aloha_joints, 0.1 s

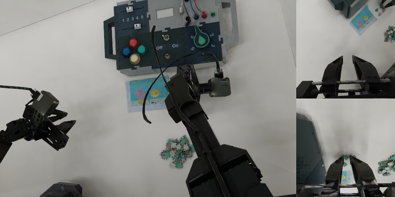R joints 30 36 12 -1 44 116, 363 -76 13, -2 0 -100, -100 -9 2, 16. L joints 4 -11 51 -23 37 57, 282 266 137, 24 -22 -94, -61 -79 3, 30. Camera 292 -200 859, 7 29 -95, 2 -96 -29
[0.067, -0.191, 0.896, -0.404, 0.654, 1.002, 0.44, 0.523, 0.622, 0.202, -0.023, 0.771, 2.032, 0.24]

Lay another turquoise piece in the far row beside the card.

[0.067, -0.191, 0.896, -0.404, 0.654, 1.002, 0.44, 0.524, 0.629, 0.186, -0.027, 0.769, 2.040, 0.15]
